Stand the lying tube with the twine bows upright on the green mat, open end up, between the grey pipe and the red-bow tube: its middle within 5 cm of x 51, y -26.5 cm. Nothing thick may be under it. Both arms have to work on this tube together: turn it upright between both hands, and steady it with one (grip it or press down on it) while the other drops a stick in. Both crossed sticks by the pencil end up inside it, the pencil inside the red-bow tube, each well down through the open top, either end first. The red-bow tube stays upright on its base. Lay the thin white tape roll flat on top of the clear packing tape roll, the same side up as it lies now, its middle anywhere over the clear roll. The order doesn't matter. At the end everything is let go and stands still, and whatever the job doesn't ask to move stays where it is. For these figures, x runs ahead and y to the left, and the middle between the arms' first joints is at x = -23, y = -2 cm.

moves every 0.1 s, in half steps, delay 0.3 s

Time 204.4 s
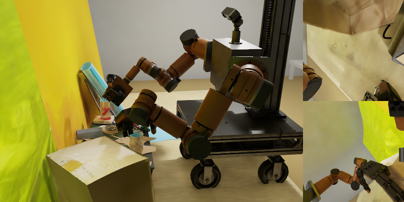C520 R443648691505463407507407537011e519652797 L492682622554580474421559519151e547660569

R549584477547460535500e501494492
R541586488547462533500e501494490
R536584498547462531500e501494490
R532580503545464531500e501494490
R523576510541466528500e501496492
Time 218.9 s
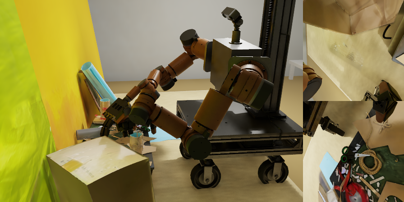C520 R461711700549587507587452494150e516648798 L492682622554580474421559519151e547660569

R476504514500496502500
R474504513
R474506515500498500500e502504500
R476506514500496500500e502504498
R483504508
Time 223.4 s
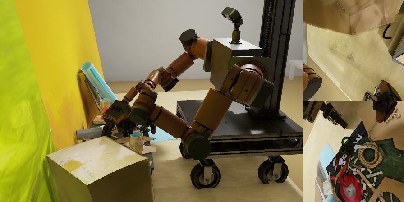C520 R462715704547587513587452506150e518650802 L492682622554580474421559519151e547660569

R500494498
R498484498
R489486507500498502500
R482494516
R480498520498498502500
R482496516
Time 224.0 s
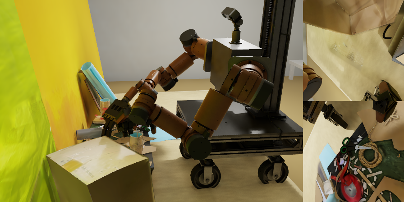C520 R461713704547587513587452506150e517650802 L492682622554580474421559519151e547660569

R484504516
R482508516498498502500
R482510516
R484510516
R491514509
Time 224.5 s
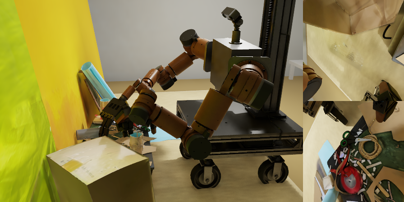C520 R457713708546588513588453508150e515649805 L492682622554580474421559519151e547660569

R496518502
R500512500
R508504497
R513500495
R510500497
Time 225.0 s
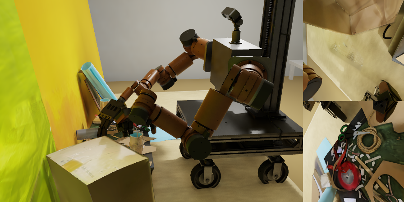C520 R454717711545588513588454509150e516649806 L492682622554580474421559519151e547660569

R510500497500498502500
R510500497500496502500
R510500499
R508500499500498498500
R508500497
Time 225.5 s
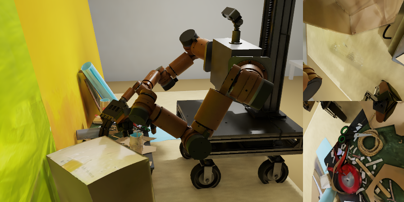C520 R456717710544589513589454510150e517651807 L492682622554580474421559519151e547660569

R506498497500496500500
R506498499
R504498498
R506500499500498500500
R506500499
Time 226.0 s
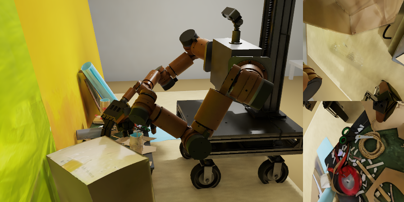C520 R459717709544588514588454512150e517650807 L492682622554580474421559519151e547660569

hold
R502498498502498500500
R504498498
R504498498500498500500
R504498498
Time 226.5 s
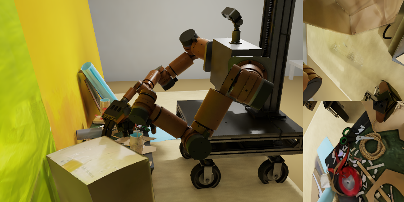C520 R460717709544588515588454513150e517650808 L492682622554580474421559519151e547660569

R502498498
R504498498500498498500
R504498498
R502498498500498500500e504504496
R504498498
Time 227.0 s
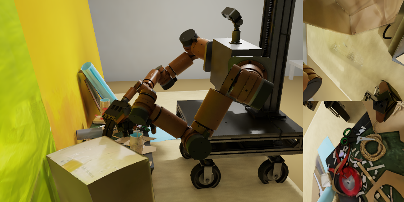C520 R461716708544588516587453514150e516650808 L492682622554580474421559519151e547660569

R504500496
hold
hold
hold
R496496498502498498500
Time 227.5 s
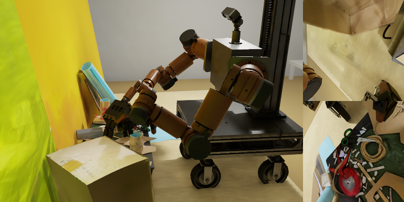C520 R462716708544588517587453515150e516650807 L492682622554580474421559519151e547660569

R494492495504496496500
R505492494502494498500
R515496495500494500500
R510500497
R510500499500494500500
R514500499500492500500
R514500499
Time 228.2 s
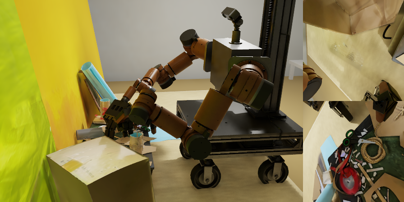C520 R463715707545587520586452518150e514647806 L492682622554580474421559519151e547660569

R514500499500496500500
R512500499500494500500
R510500501
R510500501500496500500
R506500501
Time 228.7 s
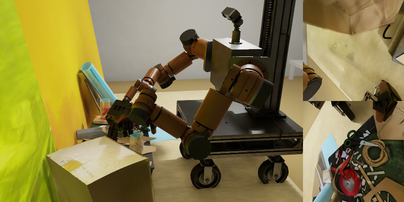C520 R467715707544587523584452523150e514647808 L492682622554580474421559519151e547660569

R504498500
R508500499
R508500499500498500500
R506500499
R504500500
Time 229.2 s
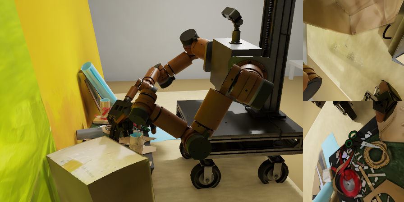C520 R469715707543587524584452525150e513647809 L492682622554580474421559519151e547660569

R506500501
R506500501
R504500500500498500500
hold
R502500500
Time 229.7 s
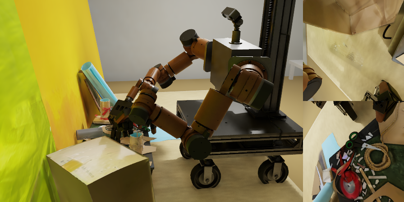C520 R471715707543587524584452525150e514647809 L492682622554580474421559519151e547660569

R504500500
R506500501500498500500
R506500499
R504500500
R506500501
